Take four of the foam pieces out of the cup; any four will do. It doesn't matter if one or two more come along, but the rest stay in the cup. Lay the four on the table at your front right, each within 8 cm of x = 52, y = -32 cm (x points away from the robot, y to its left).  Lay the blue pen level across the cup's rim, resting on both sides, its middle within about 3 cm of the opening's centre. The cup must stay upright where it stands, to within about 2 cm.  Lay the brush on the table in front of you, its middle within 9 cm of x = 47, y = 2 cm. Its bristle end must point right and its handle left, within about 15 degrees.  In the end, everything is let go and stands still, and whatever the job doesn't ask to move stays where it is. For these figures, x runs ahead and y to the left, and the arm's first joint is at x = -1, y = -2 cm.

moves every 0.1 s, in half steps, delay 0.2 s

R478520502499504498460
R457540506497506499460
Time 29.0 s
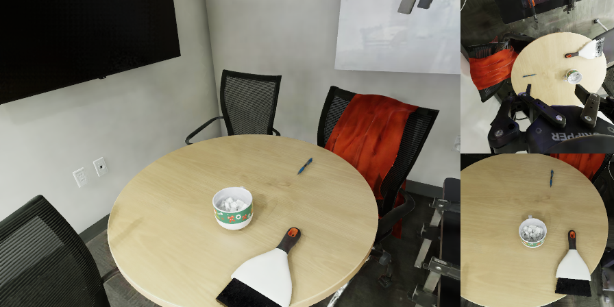C529 R590518396487598518423501437087e679467295

R436560508496510498460
R421570510494512499460
R416574509496512500470
R414572510494512502480
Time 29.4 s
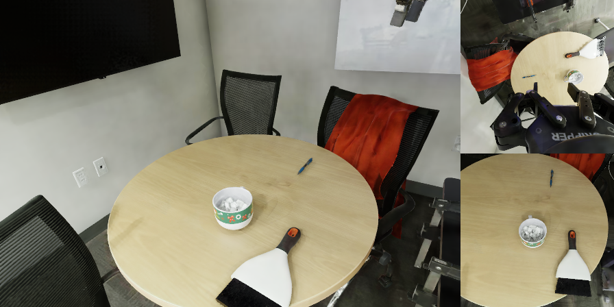C529 R586523396489598517421502438059e676465298

R416570509494512502490
R416568509494514502500
R416566509494514502500
R414564510494514502500
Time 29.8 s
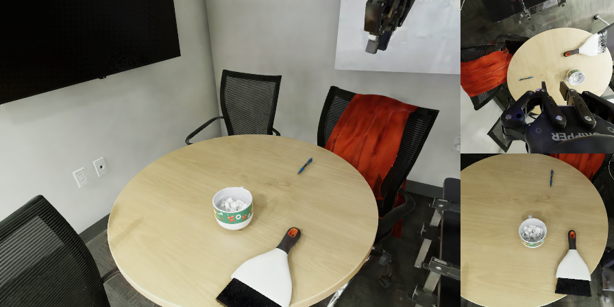C529 R575534398491598515418502442033e668460304

R412564511494514502500
R412562514494514502500
R409562513494514502500
R409562513494514502500
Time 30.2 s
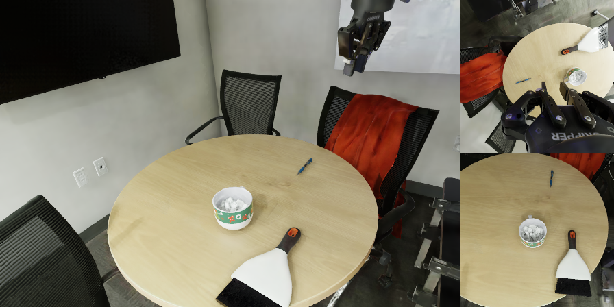C529 R565545399493599514415501447033e659457312

R409562513493514500500
R409564513493514500500
R408564516493514500500
R408566516496514500500
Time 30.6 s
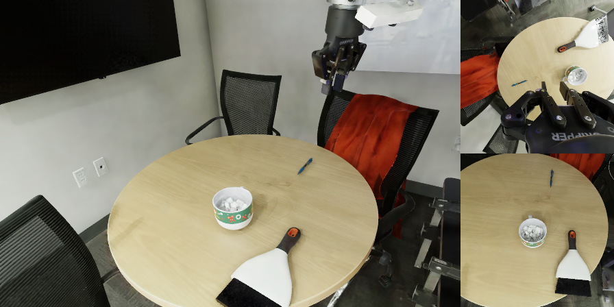C529 R554554400494599512412501452033e648455321

R409566518496514500500
R409566518496512500500
R410566519496512498500
R411566521496512498500
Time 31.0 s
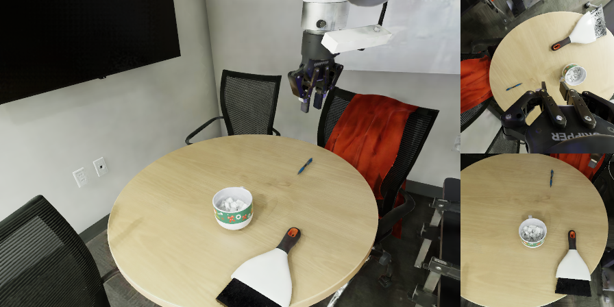C529 R543565401495600508410499457033e637456330

R410566522496512498500
R409568520497512499500
R409568520499514498500
R409570520499514498500
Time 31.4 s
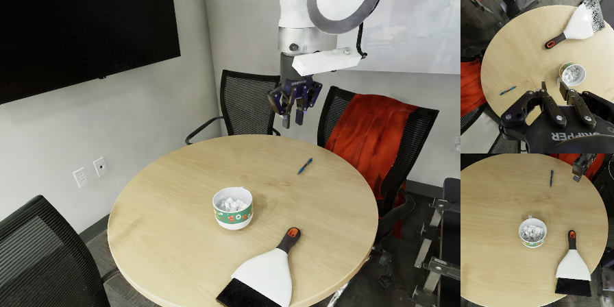C529 R533574402497600506408499462033e627459340

R409570520497514499500
R409570520497512499500
R410570522496512498500
R410570522498512497500
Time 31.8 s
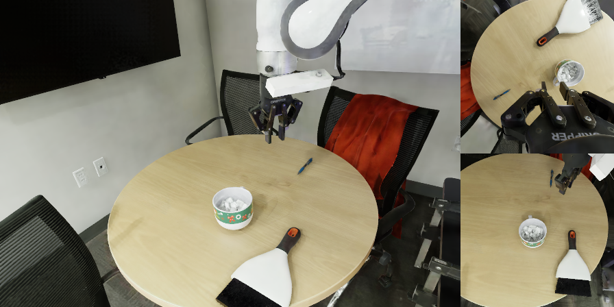C529 R522584403498600504405499467033e616465348

R410570522498512497500
R412572523498512497500
R415572523498512497500
R418572524500512496500
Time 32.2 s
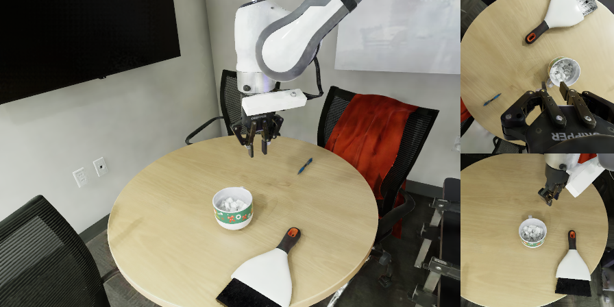C529 R510594404498600501404498472033e606473355

R420572523500510496500
R426568521501508494500
R444552519500506493500
R452544519500506493500
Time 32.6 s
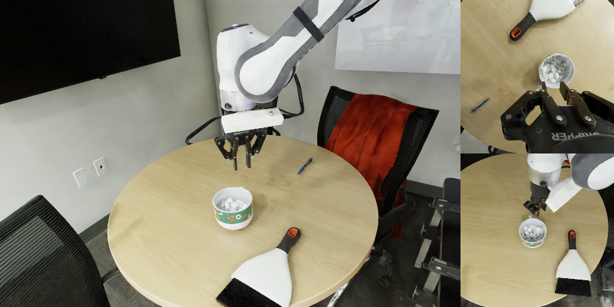C529 R499605406497600499403497476033e596484360

R458534520503504493500
R464530518503504493500
R469526515503504493500
R474524512503504493500
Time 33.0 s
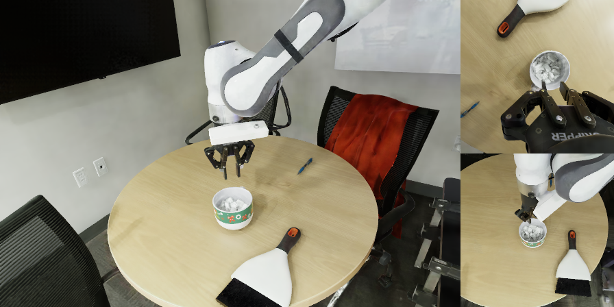C529 R492612407498600499403497478033e590492362

R479520511503502493500
R481518512503502493500
R486516511503502493500
R486516511504502495500
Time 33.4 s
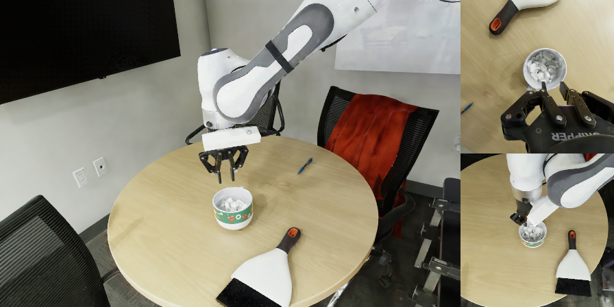C529 R488615407498600499402498478033e587497363

R488516510504502495500
R492510510503502493500
R496506509503504493500
R501502509503504493500
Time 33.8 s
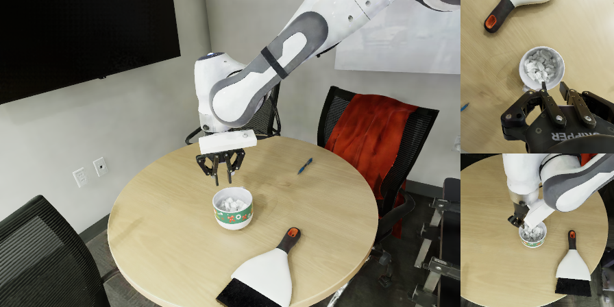C529 R485617408498600499403497478033e586500363

R503502508503502493500
R504502507503502493500
R504502507503502493500
R502502506
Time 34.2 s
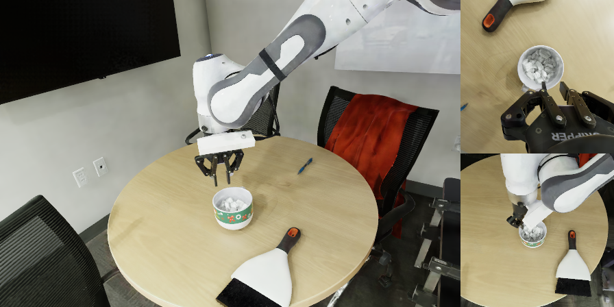C529 R485618408498600499402498478033e585502363

R499500503
hold
hold
hold
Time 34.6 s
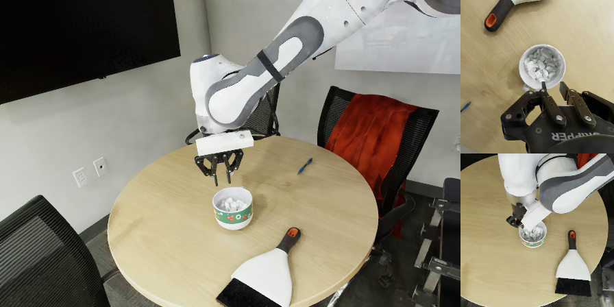C529 R485618409500600500402500479033e584502363

hold
hold
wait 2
R503514498506486506490
R504528500511470510490
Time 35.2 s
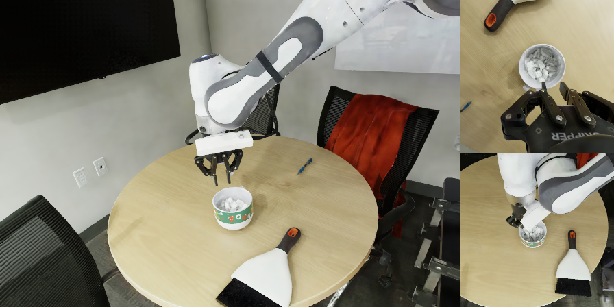C529 R485618409501600500402501479033e584503363

R505540497517458515492
R508548490520450516500
R511550488521448518500
R514548489521446518500
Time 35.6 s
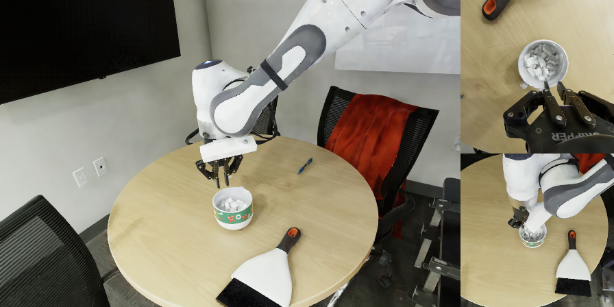C529 R485622410497600506405500468023e584503363

R513550491516456514500
R513550491511468510500
R507536493505480508500
R503534493504486507500
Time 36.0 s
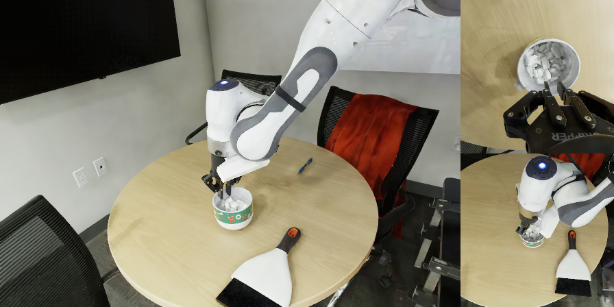C529 R485631409490599514415498448023e584503363

R500532496502490506500
R500526496502492506500
R498524497502494506500
R498522497502494506500
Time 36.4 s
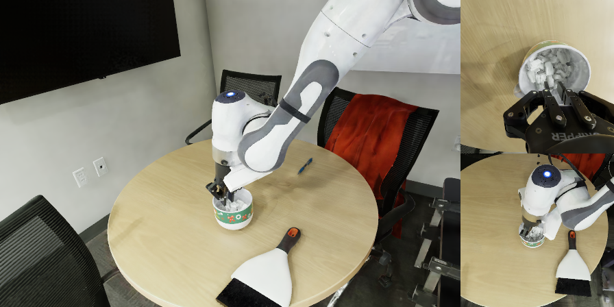C529 R487636409488598514417498444023e583505364

R496520498502494506500
R495520496502494506500
R493520497502494506500
R493520497502494506500
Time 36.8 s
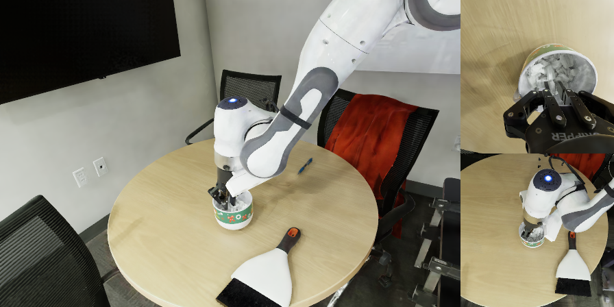C529 R488640409488598514417498444023e582507364

R494518499503494505500
R496516500503496505500
R496514500502496506500
R496514500502496506500
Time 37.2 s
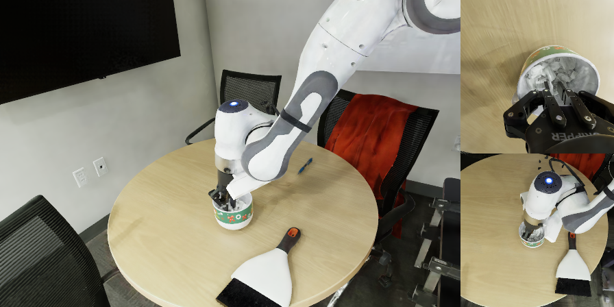C529 R487641408488598514418498443023e582508364

R496514500502496506500
R496512500500496504500
R497512499
R499508498
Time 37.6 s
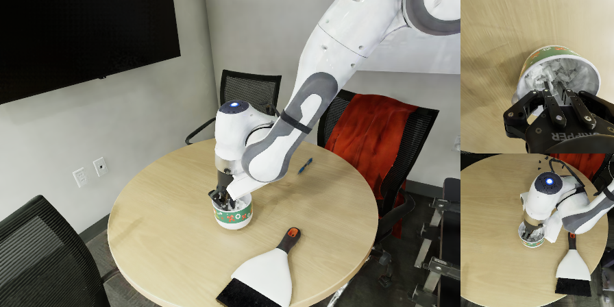C529 R487642408487598515418497443023e582508364

R501506497
R501506497
R501506497
R501506497
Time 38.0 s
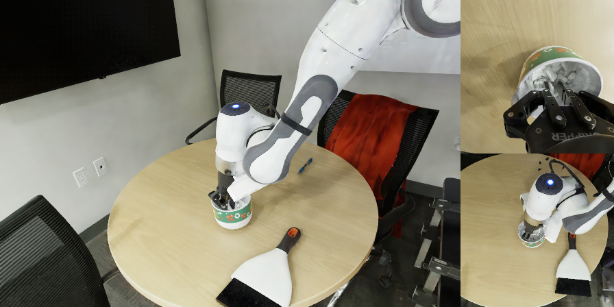C529 R487642409486598515419497442023e582509364

R502504496
R503504498
R503504498
R503504498
R503504498
R503504498
R503504498500500500476
R503504498500500500476
R503504498500500500480
R500500496499500503490
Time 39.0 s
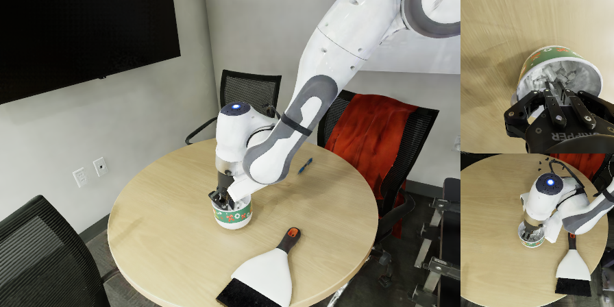C529 R487643409486598515419497442015e581509364

R500498496500500500491
R500496496500500500491
R500496496
R500496496
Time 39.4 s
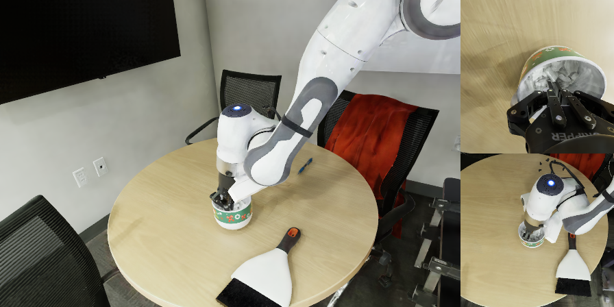C529 R487644409485598515419497442009e581509364

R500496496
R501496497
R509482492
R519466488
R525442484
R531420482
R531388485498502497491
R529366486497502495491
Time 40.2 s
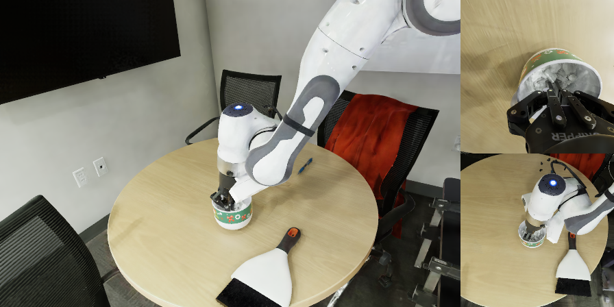C529 R488642407485598515419496441009e582507363

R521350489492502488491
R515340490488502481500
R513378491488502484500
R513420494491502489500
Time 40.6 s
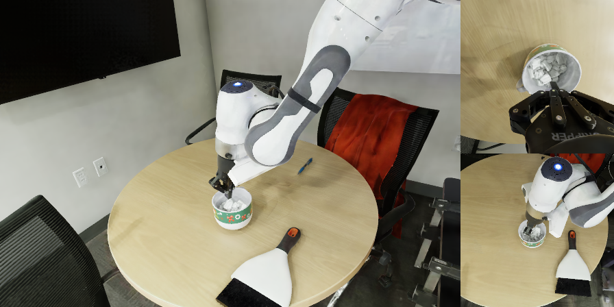C529 R488626407486598516419498441000e586497361

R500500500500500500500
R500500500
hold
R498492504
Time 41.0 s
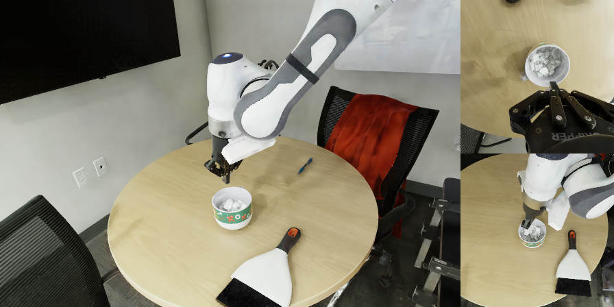C529 R488615406489598514419500442000e589491359

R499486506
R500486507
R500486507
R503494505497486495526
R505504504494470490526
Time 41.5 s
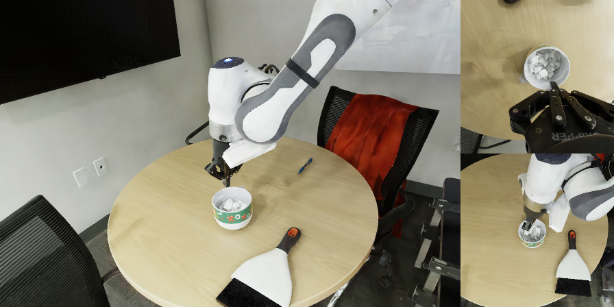C529 R488617405489598514419499441000e589492359

R508514502489456486524
R509524499485450484514
R507530500482448483500
R504534500482448483500
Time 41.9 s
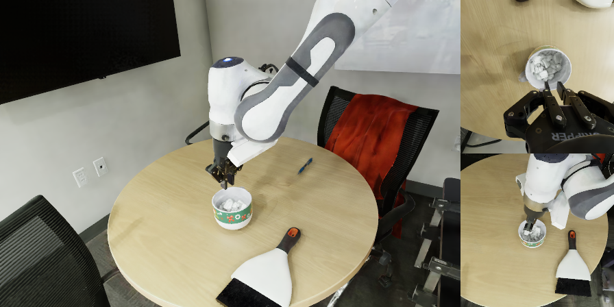C529 R489618405491599511428502430024e589492361

R501534497482448483500
R498534497482448483500
R498538497482448483500
R497544499482450483500
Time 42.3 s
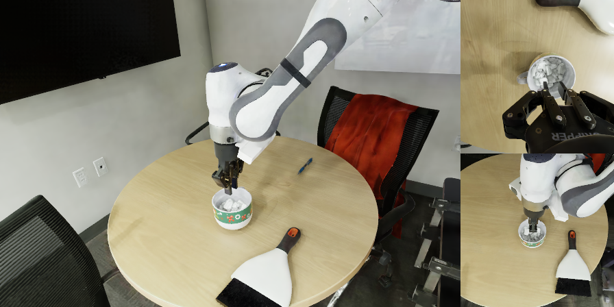C529 R491622404498600504449502414027e589497365

R495556503485464488500
R493562507488478493500
R492550510492490495500
R494546509493494497500
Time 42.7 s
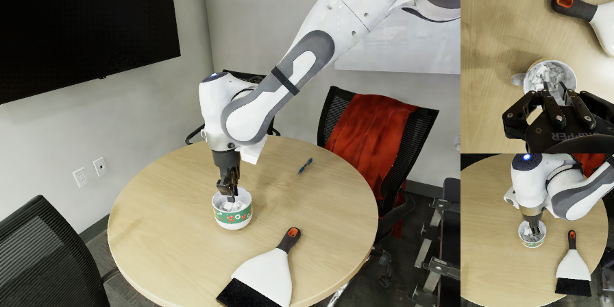C529 R492629403504600498470499405027e587504368

R494538509
R494526506
R494524506
R494522506
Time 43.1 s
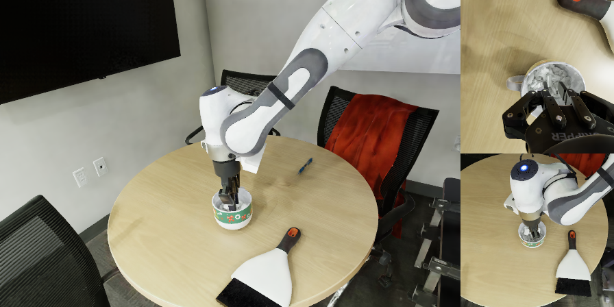C529 R492637403506600496473498404027e585510369

R494520506
R493514507
R493514507
R491516508
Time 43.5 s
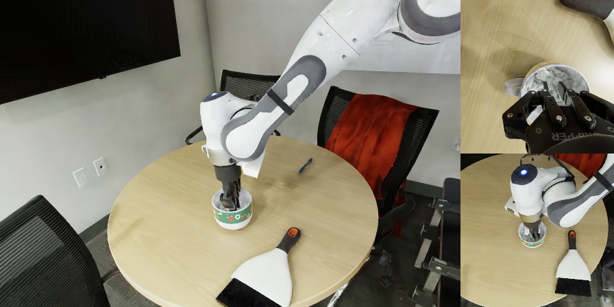C529 R493640403507600496473498404027e584512370

R493518507
R491518508
R491514508
R493512507
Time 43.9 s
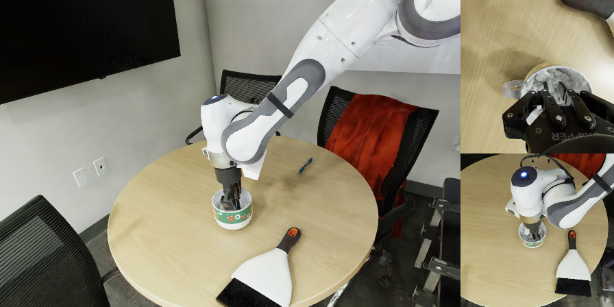C529 R493642403507600495473497404027e584513370

R493508507
R494508506
R494508506
R494508506
R493508504
R495506503
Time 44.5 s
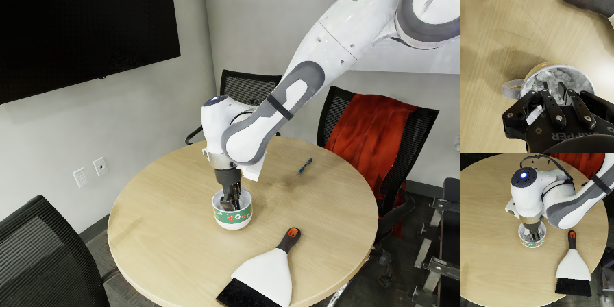C529 R492642403507600495473497404027e584514370

R497506502
R499504503
hold
hold
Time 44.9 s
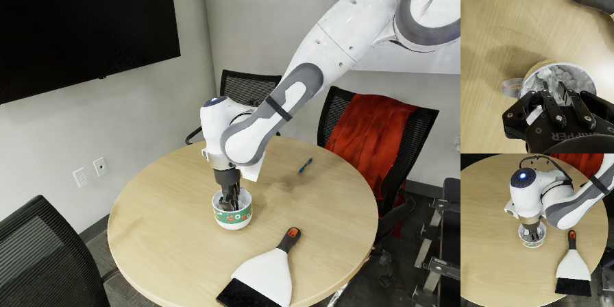C529 R491643403506600495474497404027e583515370

R506500501
R506500501
R506500501
R506500501
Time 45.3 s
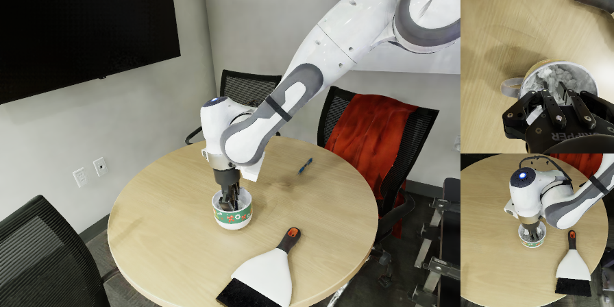C529 R491643404505600495474496404027e584516371

R506500501
R504500500
R504500500
R504500500502500499473
R504500500502500499473
R504500500502502499476
R503500498499502498486
R502498496499502498487
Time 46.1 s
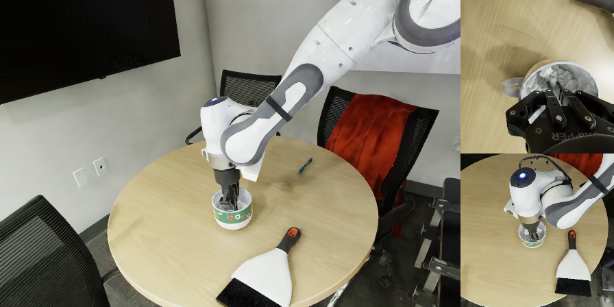C529 R491643404506600495474497403013e584516371

R501498494500502500487
R500498493
R500498493
R500498493
R500498493
R503480493
R507460493
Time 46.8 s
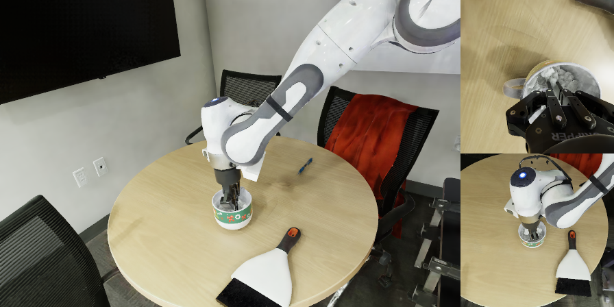C529 R492644404506600495474497404013e584516371

R507432493
R507406496
R497374502503500508490
R490352504505500516490
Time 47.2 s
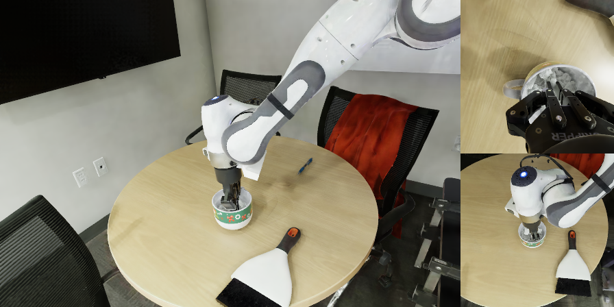C529 R492641404506600496473497404013e585513371

R483342506510500527490
R477342508515500538490
R488384503511502531490
R503428498506502520490
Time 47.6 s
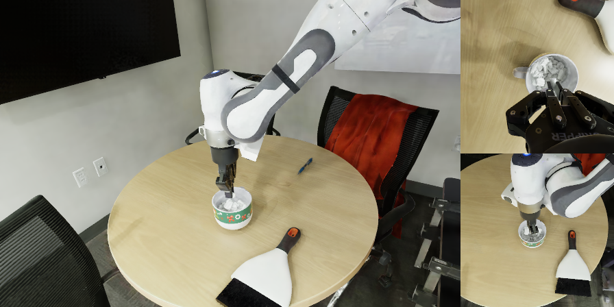C529 R489624405498600500474500403013e588502369

R508462495502500511490
R501478494500500507490
R494482499499500506490
R491480501500500507490
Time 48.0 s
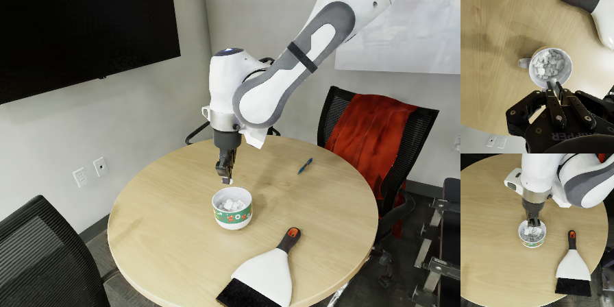C529 R489614406490599504473502404013e593492366

R492480503
R496484500
R497490499
R499496498
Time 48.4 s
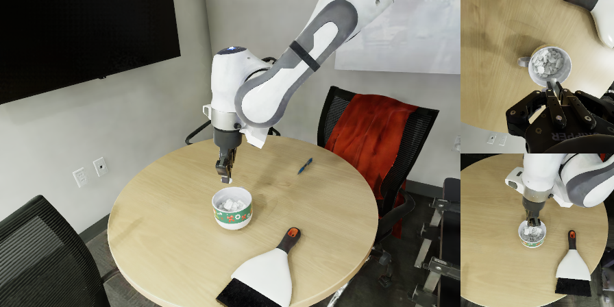C529 R488613406487599505473501404013e594491367

hold
hold
hold
hold
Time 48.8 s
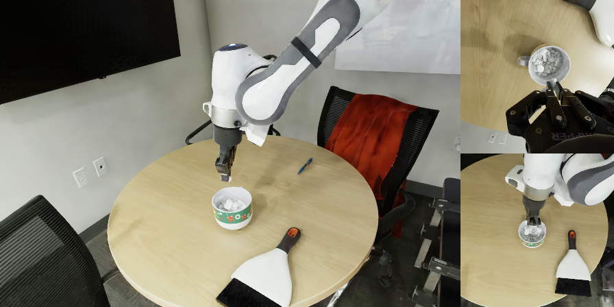C529 R488612405487599504473501404012e595491367

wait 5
R524504515500496500490
R552508529
R577512539500494500490
R566506529
R571502526499494498490
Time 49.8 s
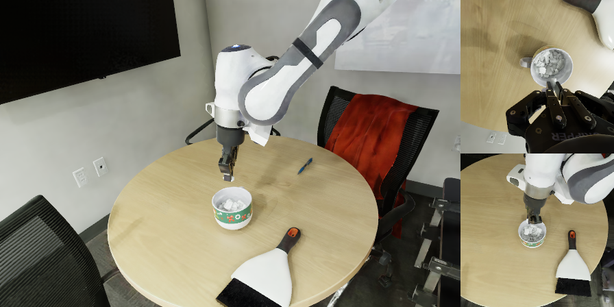C529 R491613408486599504475500403012e596490368

R573498522499494498490
R583498525500492500490
R566496517
R570498520
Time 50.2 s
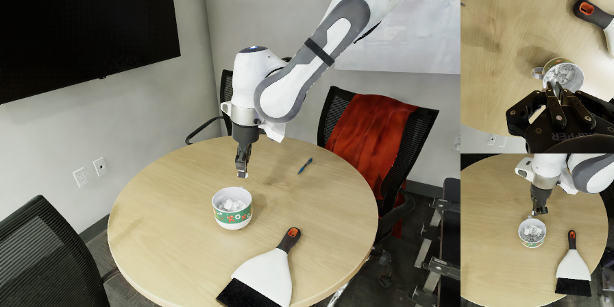C529 R501615414487599503477500403012e601488370

R572502523500494500490
R579504528500494500490
R561500521
R563502524
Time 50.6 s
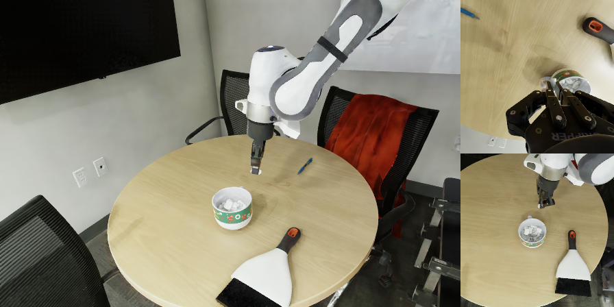C529 R512617419486599503479500402012e606485372

R564502526500496500490
R573506532500494500490
R557502523
R559504526
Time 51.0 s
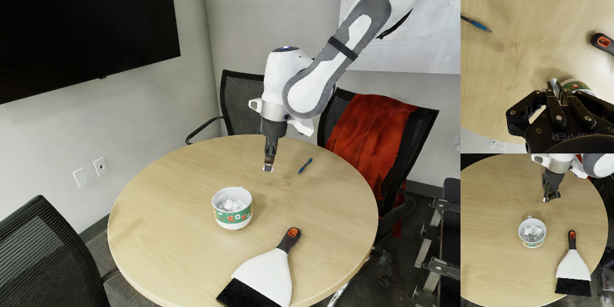C529 R522619424486599503481500402012e610484374

R563504528500496500490
R571506533
R554502525
R556502528500496500490
